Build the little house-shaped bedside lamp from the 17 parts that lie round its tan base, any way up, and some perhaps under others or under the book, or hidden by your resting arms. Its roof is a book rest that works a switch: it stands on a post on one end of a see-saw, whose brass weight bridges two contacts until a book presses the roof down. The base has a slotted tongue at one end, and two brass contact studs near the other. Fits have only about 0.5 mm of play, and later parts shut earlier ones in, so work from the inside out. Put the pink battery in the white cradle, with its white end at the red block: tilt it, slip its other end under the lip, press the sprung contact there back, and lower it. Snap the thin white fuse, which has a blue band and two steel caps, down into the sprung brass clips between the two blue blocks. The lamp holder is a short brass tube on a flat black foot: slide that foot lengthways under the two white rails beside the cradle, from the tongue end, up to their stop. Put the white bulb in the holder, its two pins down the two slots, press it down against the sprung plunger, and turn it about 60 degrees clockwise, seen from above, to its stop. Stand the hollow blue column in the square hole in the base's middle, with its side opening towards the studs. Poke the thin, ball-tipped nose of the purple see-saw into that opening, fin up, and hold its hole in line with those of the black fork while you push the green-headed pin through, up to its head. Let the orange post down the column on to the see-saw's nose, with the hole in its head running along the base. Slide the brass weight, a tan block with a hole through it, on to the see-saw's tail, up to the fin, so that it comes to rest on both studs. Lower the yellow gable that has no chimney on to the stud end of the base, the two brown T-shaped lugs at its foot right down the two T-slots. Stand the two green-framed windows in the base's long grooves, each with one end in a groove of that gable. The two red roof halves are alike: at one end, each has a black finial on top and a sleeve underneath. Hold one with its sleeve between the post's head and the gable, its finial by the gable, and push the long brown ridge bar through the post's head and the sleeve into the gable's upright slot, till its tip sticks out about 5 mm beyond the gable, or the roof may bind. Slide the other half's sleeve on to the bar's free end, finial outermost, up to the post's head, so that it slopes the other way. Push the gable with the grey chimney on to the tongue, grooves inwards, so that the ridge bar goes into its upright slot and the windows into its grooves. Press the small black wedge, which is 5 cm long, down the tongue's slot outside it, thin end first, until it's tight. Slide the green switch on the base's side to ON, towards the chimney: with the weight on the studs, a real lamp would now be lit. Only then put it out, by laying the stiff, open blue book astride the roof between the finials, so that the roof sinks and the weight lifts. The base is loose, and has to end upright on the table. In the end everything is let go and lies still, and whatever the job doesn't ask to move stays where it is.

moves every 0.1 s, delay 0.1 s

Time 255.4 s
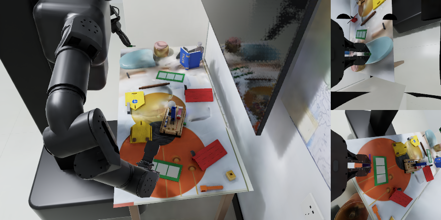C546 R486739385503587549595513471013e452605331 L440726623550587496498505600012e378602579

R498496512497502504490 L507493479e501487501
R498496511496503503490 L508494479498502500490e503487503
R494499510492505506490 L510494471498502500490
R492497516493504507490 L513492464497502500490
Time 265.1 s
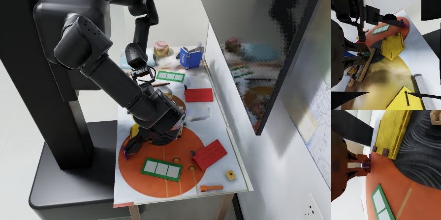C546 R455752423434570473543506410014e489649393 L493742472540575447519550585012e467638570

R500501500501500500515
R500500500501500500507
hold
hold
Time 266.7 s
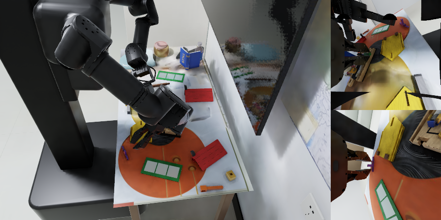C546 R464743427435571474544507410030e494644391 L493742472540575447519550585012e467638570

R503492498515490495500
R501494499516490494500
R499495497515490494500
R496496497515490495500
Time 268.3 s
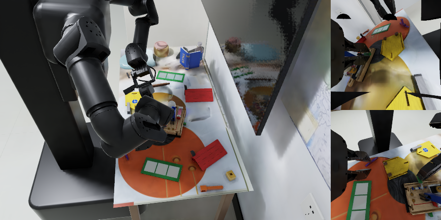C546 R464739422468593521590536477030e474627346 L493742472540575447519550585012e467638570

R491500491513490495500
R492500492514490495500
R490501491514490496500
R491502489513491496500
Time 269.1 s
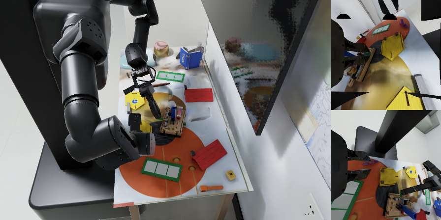C546 R460738419472581551596520519030e460616335 L493742472540575447519550585012e467638570

R493506489513491495500
R493506491512490496500
R495506493506494498500
R498506496505496498500e498511503
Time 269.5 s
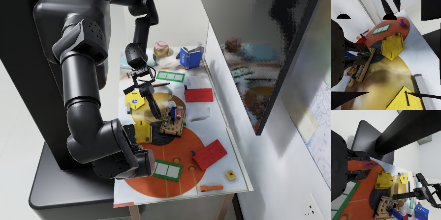C546 R458740416470573562593509535030e460619336 L493742472540575447519550585012e467638570

R497506498507496498500e499514505
R496508496506496498500
R496508496506495497500
R499505498504497498500
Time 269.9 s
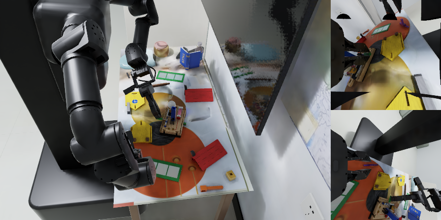C546 R457742415469567567591500542030e460624338 L493742472540575447519550585012e467638570

R500504499
hold
hold
hold
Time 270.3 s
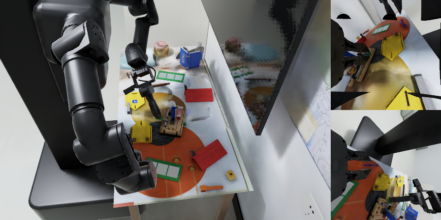C546 R457742415468567568590500543030e461626340 L493742472540575447519550585012e467638570

R496507507
R494513512
R493511511
R494510508
R495510507
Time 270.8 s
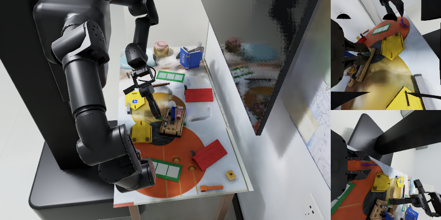C546 R455746419469566568591499542030e462629341 L493742472540575447519550585012e467638570

R495508507
R496507505
R496506503
R496505502
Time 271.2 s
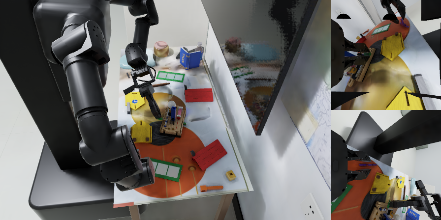C546 R454749421469566568591499542030e462632343 L493742472540575447519550585012e467638570

R497505502499499501500
R497505502
R498504503
R499504503
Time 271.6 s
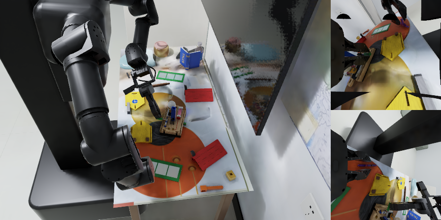C546 R453750423467566567590500543030e463633344 L493742472540575447519550585012e467638570

R498503502
R499502500
R499501499499500500470
R499501499499500500470
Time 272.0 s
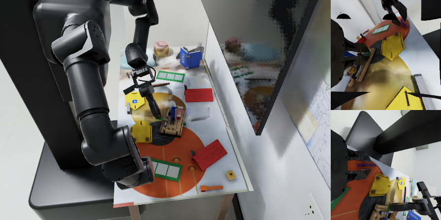C546 R453751423468567567590500543022e463634345 L493742472540575447519550585012e467638570

R499500499500500500479
R500501498500500500494
R499501498500500500494
R499501499500500500494
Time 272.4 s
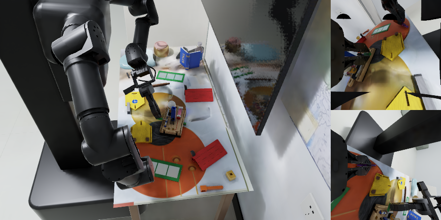C546 R453751423468567567590500543008e463634345 L493742472540575447519550585012e467638570

hold
hold
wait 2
R499497500
R499493500
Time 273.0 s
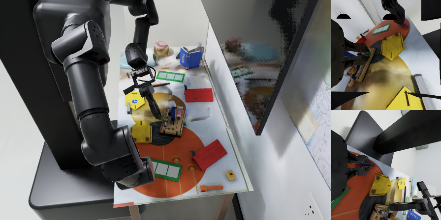C546 R453751423468566567590500543008e463633344 L493742472540575447519550585012e467638570

R500485499
R502480499
R503476500
R503475501
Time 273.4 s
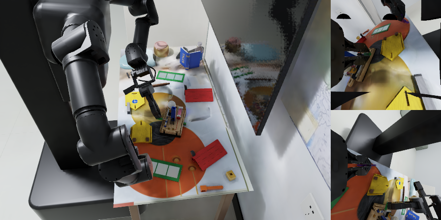C546 R452744423467567567590501543008e461628341 L493742472540575447519550585012e467638570

R516478508500504499493
R528482515499508499493
R531484518500509499493
R531487518500510500493
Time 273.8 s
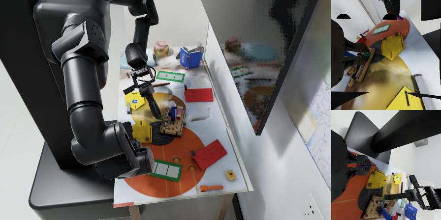C546 R458738427472567569593501537008e461623338 L493742472540575447519550585012e467638570

R533491519499510500493
R533492520500510499493
R533492521500510499493
R533494521500510499493
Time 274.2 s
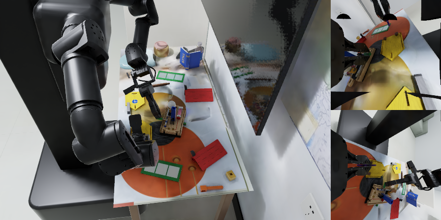C546 R471735434484569571598502521008e462623339 L493742472540575447519550585012e467638570

R534493522500510499493e501507503
R533494521500510499493e500508504
R531495521500510500493
R530496521500510500493
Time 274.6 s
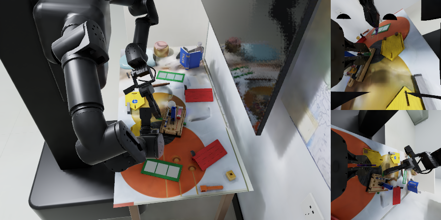C546 R483733441494569572600501508008e463625340 L493742472540575447519550585012e467638570

R532496522500510499493
R532496521500510499493
R530496520500509499493
R520497514500505500493
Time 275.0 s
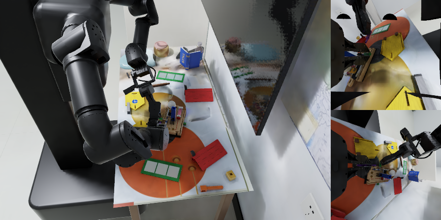C546 R495733449505570571600501492008e466629343 L493742472540575447519550585012e467638570

R516499512501504500493
R517502509500505499493
R516502508500504499493
R512501508500503500493
